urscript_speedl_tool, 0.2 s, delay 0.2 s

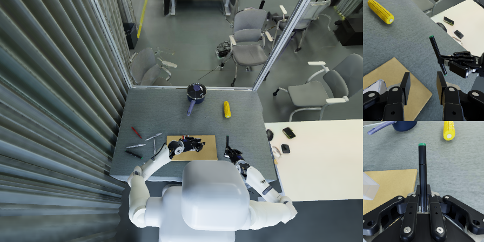R 305 1148 392, -22 56 80, 97 21 12, 14. L 110 1024 391, 78 52 35, 57 -38 -73, 38. Camera 1259, -1 88 47, 100 2 0

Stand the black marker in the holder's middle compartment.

speedl(in_tool([0.002, -0.129, -0.037, 0.48, 0.37, -0.39]), a=5) # right
rq_move(255) # right
speedl(in_tool([0.009, 0.056, 0.060, -0.10, 0.01, -0.14]), a=5) # left
rq_move(146) # left
